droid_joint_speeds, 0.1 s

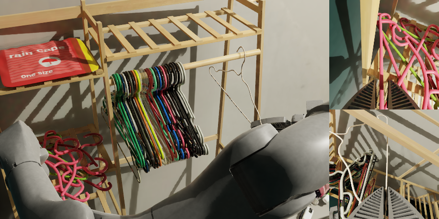R joints -117 -53 17 -106 107 -18 23, 465 -288 80, 83 51 -22, 4 -44 -90, 5. L joints 34 52 27 -76 -83 59 21, 683 383 25, 57 -8 -82, 8 -98 16, 23. Camera -220 573 824, 68 -50 -54, -59 -81 0

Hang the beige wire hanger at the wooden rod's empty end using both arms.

[0.00, 0.01, -0.02, 0.01, -0.03, 0.02, 0.02, 1.00, -0.02, -0.02, 0.03, 0.04, 0.04, -0.01, -0.03, 0.82]
